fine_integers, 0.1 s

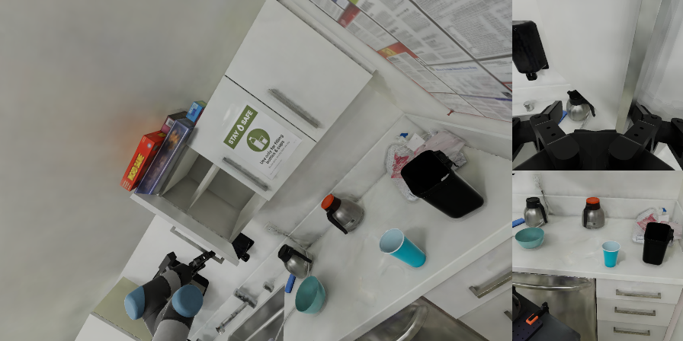R 305 261 569, 84 30 -45, 34 -94 0, 85. Camera 24 -656 687, 66 75 -8, 39 -43 -82
30542,26134,56878,-24927,-4427,-15400,8490

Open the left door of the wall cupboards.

27530,28836,56770,-25457,-3181,-15731,8498
